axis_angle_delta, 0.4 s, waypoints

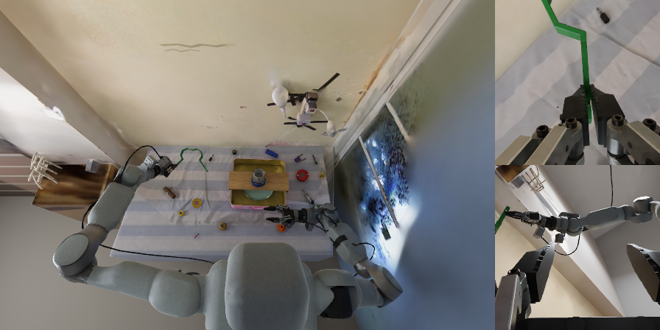R 313 -48 189, -1 98 20, -84 -12 53, 66. L 571 421 163, 52 -31 -80, -68 -72 -17, 5. Camera 36 25 1293, 43 1 -90, 0 -100 -1

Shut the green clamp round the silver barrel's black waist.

right position: 0.0 0.0 0.0; rotation: 0.37 0.85 0.37 0.6; gripper: 6.7
left position: -3.1 -12.0 1.3; rotation: -0.97 0.21 0.09 6.5; gripper: 0.0
